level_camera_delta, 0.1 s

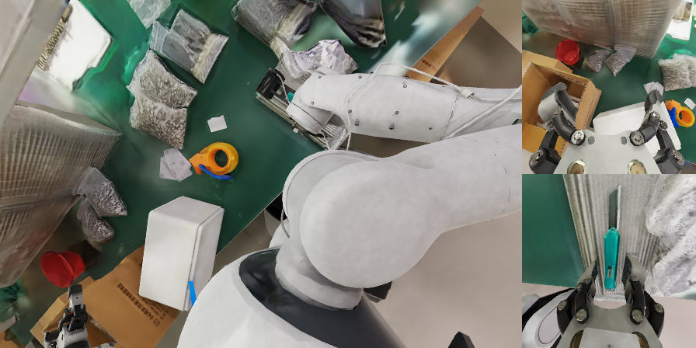R -24 692 93, -17 98 11, 59 0 81, 45. L -549 384 -395, -75 54 37, 45 1 89, 120. Camera 749, -20 97 -16, 98 20 0

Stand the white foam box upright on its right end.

R491482507501500501501
